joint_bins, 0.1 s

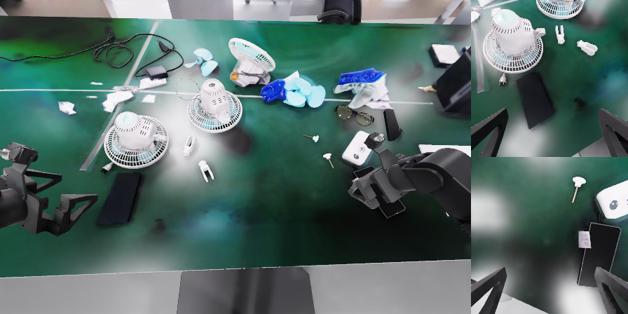R joints 4 45 14 -111 -42 5 74, 425 -294 145, 26 15 -95, 49 -87 0, 99. L joints -34 -40 30 120 52 -25 -57, 371 364 240, 60 -28 -75, -43 -90 0, 99. Torso joints 20. Base. Camera 215 28 633, 51 2 -86, 1 -100 -1

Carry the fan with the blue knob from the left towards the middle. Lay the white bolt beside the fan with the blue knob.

128 128 128 128 128 128 128 253 128 128 128 128 128 128 128 253 128 132 128 128
